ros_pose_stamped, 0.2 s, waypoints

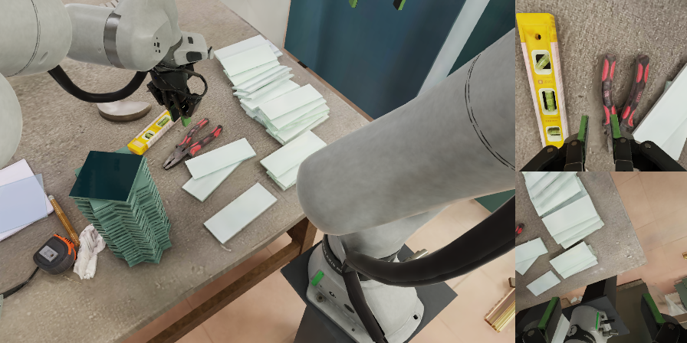R 298 -587 322, 2 15 -99, -44 -89 -15, 91. L 497 -227 70, -2 -2 -100, -91 -41 3, 29. Camera -122 -1 710, 48 -35 -80, -59 -81 1
right_pose: {position: {x: 0.2985, y: -0.5868, z: 0.3215}, orientation: {x: -0.971, y: 0.224, z: 0.007, w: 0.078}}
right_gripper: {position: 0.0908}
left_pose: {position: {x: 0.4970, y: -0.2265, z: 0.0699}, orientation: {x: 0.839, y: -0.544, z: -0.002, w: 0.014}}
left_gripper: {position: 0.0285}

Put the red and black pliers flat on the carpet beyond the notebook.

right_pose: {position: {x: 0.2985, y: -0.5867, z: 0.3216}, orientation: {x: -0.971, y: 0.224, z: 0.007, w: 0.078}}
left_pose: {position: {x: 0.4935, y: -0.2341, z: 0.0629}, orientation: {x: 0.841, y: -0.541, z: 0.000, w: -0.001}}
left_gripper: {position: 0.0278}
